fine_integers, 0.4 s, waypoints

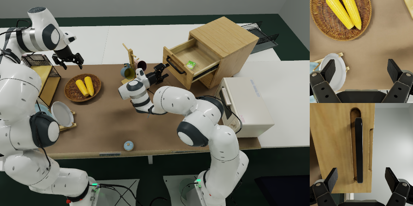R 614 -163 272, 53 -85 1, -2 0 100, 88. L 577 396 339, 3 -3 -100, -3 -100 3, 87. Camera -142 -43 1034, 55 -2 -83, -4 -100 0
61375,-16257,27156,15184,4262,4547,8753,57742,39593,33868,31134,-494,544,8740

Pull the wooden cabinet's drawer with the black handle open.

60652,-14424,26756,15265,4277,4178,8716,57741,39592,33868,31134,-494,544,8743
